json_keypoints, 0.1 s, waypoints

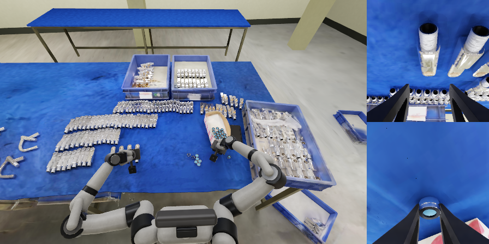R 468 -267 14, 17 -11 -98, 56 83 0, 23. L 430 308 79, 54 6 -84, -11 99 -1, 45. Camera -69 18 1013, 63 -3 -77, -4 -100 2
{"right": {"points": [447.6, -253.8, 131.9, 455.9, -285.1, 14.4, 479.9, -249.8, 14.4]}, "left": {"points": [365.2, 301.5, 180.0, 426.8, 340.5, 79.3, 434.1, 276.0, 79.7]}}

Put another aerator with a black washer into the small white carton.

{"right": {"points": [447.1, -254.6, 146.9, 462.2, -275.8, 29.3, 473.5, -259.3, 29.5]}, "left": {"points": [365.9, 301.4, 180.3, 426.9, 341.3, 79.4, 434.5, 275.5, 79.7]}}
